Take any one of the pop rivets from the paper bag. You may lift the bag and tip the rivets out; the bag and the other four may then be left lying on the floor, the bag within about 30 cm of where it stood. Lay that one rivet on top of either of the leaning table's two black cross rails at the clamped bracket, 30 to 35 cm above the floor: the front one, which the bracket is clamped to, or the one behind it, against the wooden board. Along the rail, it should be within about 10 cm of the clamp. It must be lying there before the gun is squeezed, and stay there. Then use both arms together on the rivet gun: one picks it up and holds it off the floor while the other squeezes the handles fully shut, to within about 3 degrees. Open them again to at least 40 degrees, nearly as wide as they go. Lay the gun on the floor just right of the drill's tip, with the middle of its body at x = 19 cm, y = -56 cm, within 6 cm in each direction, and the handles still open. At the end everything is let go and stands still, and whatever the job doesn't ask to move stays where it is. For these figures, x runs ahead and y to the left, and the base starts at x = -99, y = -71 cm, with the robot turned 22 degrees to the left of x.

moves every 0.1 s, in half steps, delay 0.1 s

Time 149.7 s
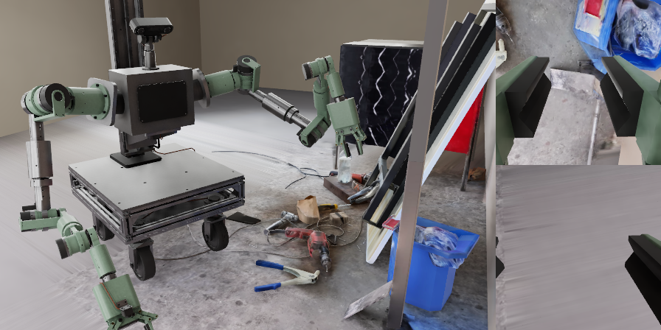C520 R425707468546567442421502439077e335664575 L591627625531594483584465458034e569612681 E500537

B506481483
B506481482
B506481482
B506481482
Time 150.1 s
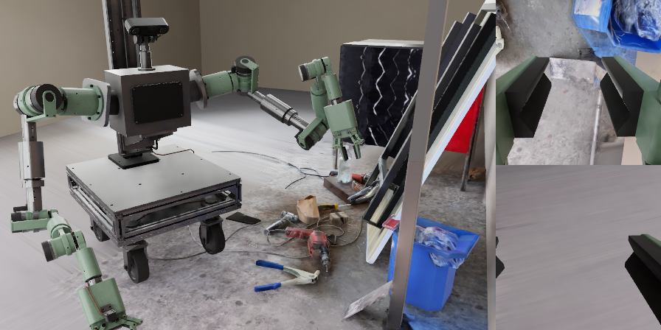C520 R415707463544567441419502442077e329664573 L586627615530594482582465455034e566612671 E500537

B506481482
B506481483
B506481483
B506481483
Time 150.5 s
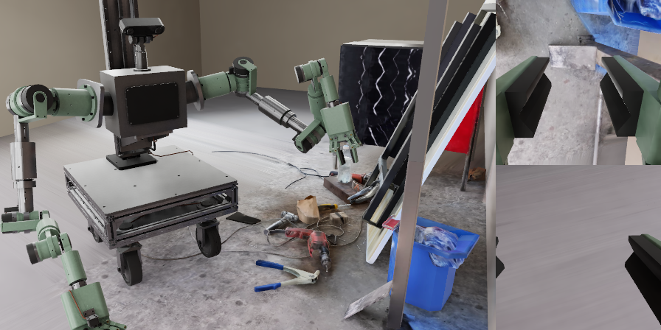C520 R405707458542567439417502444077e322664571 L581627604530594481581465452034e563612661 E500537

B506481483
B506481482
B506481483
B506481483
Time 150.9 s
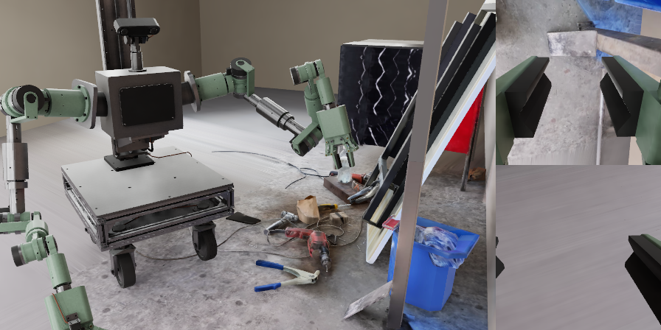C520 R395707454540567438415502447077e316664569 L576627594529594480579465450034e559612652 E500537

B506481482
B506481482
B506481482
B506481482
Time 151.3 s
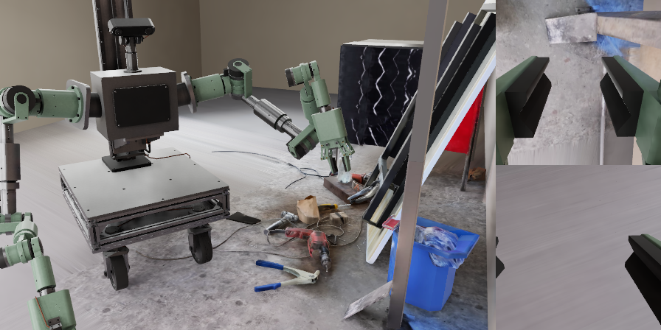C520 R385707450538567437413502450077e310664567 L570627584528594480577465447034e556612642 E500537

B506481483
B505486487
B503491492
B502495496
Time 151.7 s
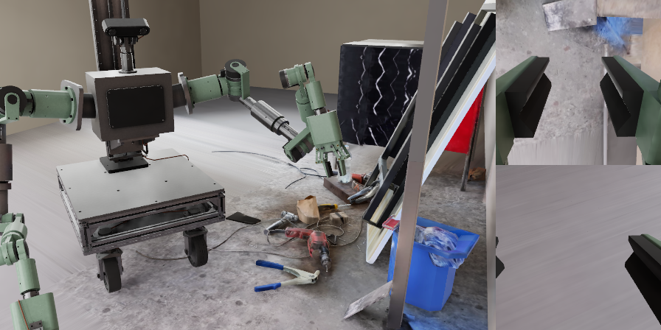C520 R376707447536567435412502452077e305664566 L565627576528594479576465445034e553612635 E500537

hold
hold
hold
hold
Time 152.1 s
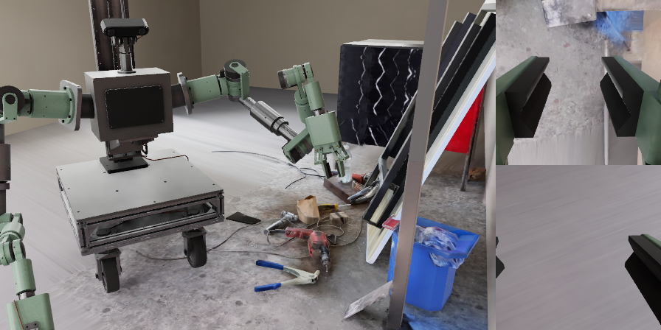C520 R375707446536567435412502453077e304664566 L565627574528594479576465445034e551614634 E500537

hold
L501522498503500504500e495512504
L506580494506502515500e487546520
L515654501509500525500e474586543
L522726526514496533500e460614569
L523780565520494534500e445626591
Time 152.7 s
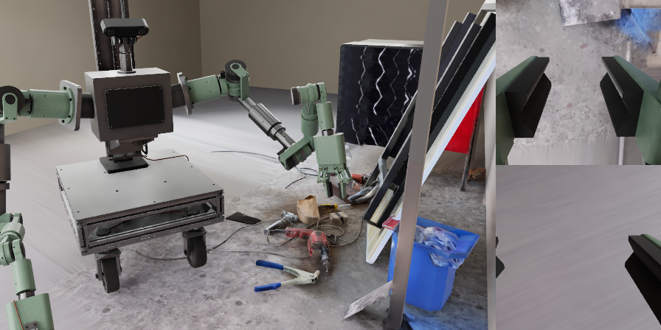C520 R374707446536567435412502453077e303664566 L568657575511598485580482442034e546627642 E500537

L519812620524492531500e436624609
L507684588515494518500e461570567
L494674611516494516500e460558569
L488730662519494520500e443570594
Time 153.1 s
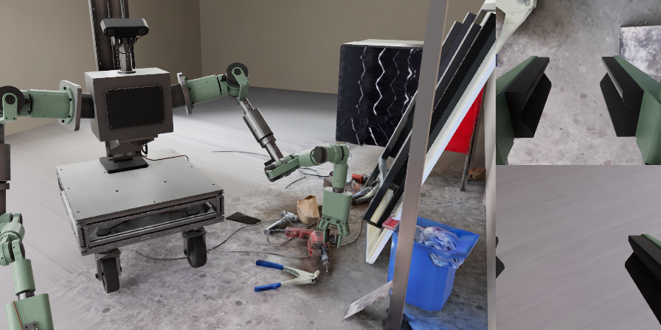C520 R374707446536567435412502453077e303664566 L572707595495600497583502444034e535647660 E500537

L471716685522494519500e443562596
L477626622513496509500e465534560
L488544546505498503500e488512523
L498508508
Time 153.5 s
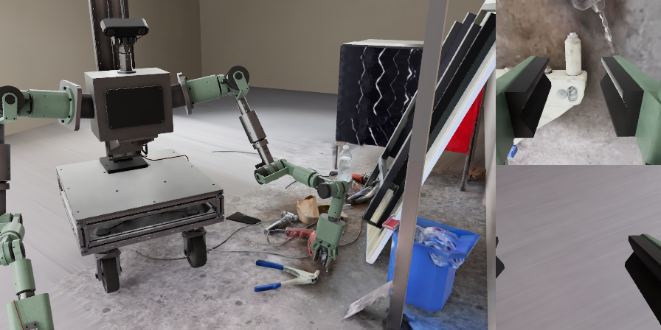C520 R375707446536567435412502453077e304664566 L566738625485598510584518449034e528655673 E500537

hold
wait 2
L495530497e496502495
L482586495e483506490
L476594498e481508489
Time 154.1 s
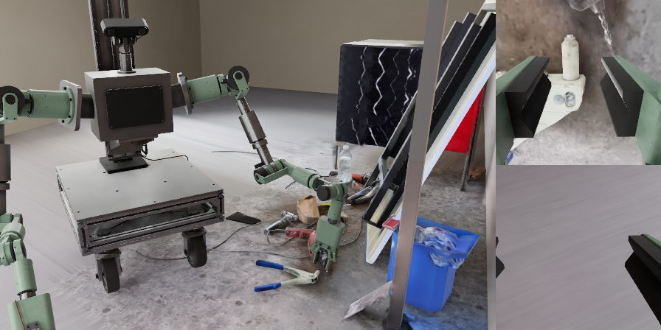C520 R375707446536567435412502453077e304664566 L566746622486599508584516449034e527656673 E500537

L486544501e491504495
L497508501
hold
hold
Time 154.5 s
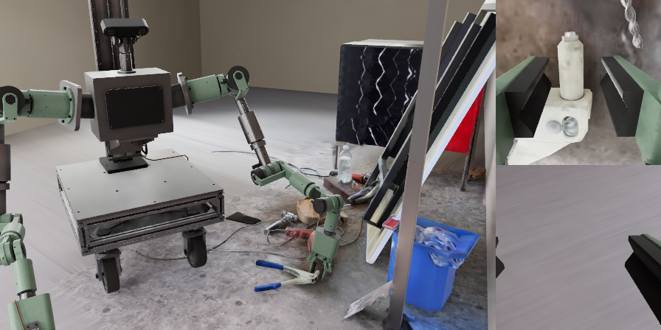C520 R375707446536567435412502453077e304664566 L564752623486599509584517449034e525657672 E500537

hold
R500500500500500500468 L500500500500500500465
R500502500500500500468 L500500500500500500465
R500500500500500500477 L500500500500500500477
L500500500500500500484
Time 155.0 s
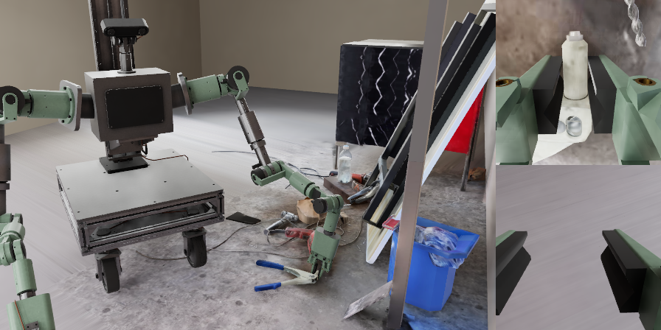C520 R375707446536567435412502453040e304664566 L563752623485599509584517448016e525657672 E500537

R500500500500500500506 L500500500500500500484
L500500500500500500484
hold
hold
